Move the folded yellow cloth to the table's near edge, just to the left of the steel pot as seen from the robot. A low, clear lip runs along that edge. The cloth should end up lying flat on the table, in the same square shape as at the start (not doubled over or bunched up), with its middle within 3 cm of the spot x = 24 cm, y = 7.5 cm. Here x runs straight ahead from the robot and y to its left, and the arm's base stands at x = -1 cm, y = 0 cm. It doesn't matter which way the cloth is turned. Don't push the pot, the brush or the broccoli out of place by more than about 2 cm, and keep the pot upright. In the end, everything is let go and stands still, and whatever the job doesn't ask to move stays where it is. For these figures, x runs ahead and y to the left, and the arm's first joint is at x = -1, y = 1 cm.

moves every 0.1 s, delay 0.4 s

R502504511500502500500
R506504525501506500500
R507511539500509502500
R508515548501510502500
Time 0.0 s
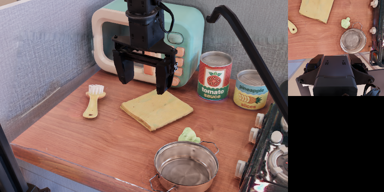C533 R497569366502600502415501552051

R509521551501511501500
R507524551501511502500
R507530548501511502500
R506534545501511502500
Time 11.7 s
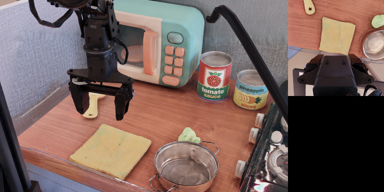C533 R481582367497600498404497527051

done
